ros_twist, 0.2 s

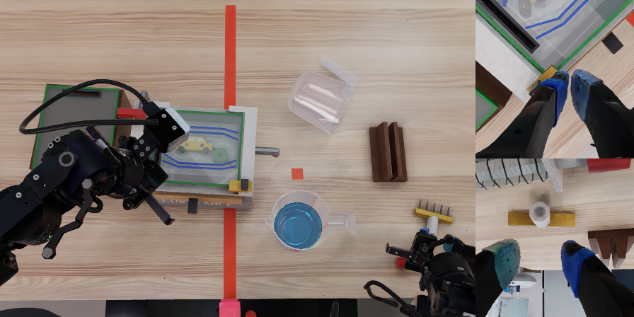R 175 -325 46, 60 -17 -78, 28 96 0, 28. L 245 99 162, 21 -27 -94, -76 -65 2, 4. Camera 44 -13 896, 29 0 -96, -1 -100 0

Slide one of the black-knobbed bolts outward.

right_twist: {linear: {x: 0.000, y: 0.000, z: 0.000}, angular: {x: 0.00, y: 0.00, z: 0.00}}
right_gripper: {position: 0.029}
left_twist: {linear: {x: 0.003, y: -0.002, z: 0.000}, angular: {x: 0.00, y: -0.02, z: 0.02}}
left_gripper: {position: 0.003}
